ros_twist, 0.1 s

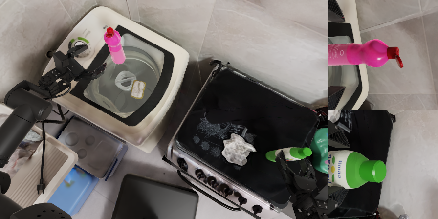R 423 -436 138, 84 7 -53, 9 -100 0, 69. L 611 415 169, 88 -37 -29, -42 -89 -15, 108. Camera 246 20 899, 27 8 -96, 28 -96 0

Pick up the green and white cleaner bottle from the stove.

right_twist: {linear: {x: 0.014, y: -0.008, z: 0.042}, angular: {x: 0.04, y: -0.01, z: -0.02}}
right_gripper: {position: 0.029}
left_twist: {linear: {x: 0.000, y: 0.000, z: 0.000}, angular: {x: 0.00, y: 0.00, z: 0.00}}
left_gripper: {position: 0.108}
